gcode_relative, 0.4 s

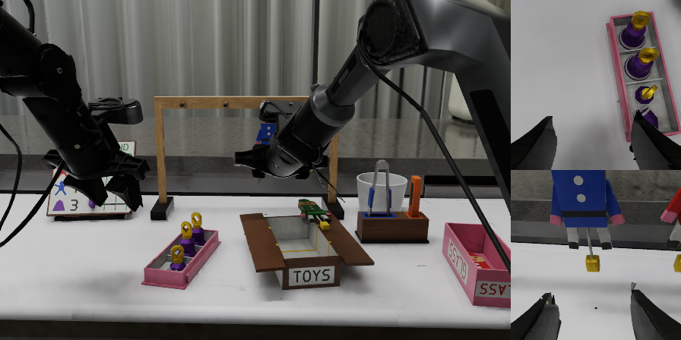R 561 -62 112, 88 20 -42, 19 -98 -7, 50. L 351 154 117, 50 -19 -85, -35 -94 1, 50. Camera -271 -71 323, 97 5 -25, 5 -100 0

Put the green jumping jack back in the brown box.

T1 G91 G1 X-21.6 Y-23.4 Z0.5 A0.7 B13.7 C5.7 S50.3
T2 G91 G1 X0.0 Y0.0 Z0.0 A0.0 B0.0 C0.0 S50.3
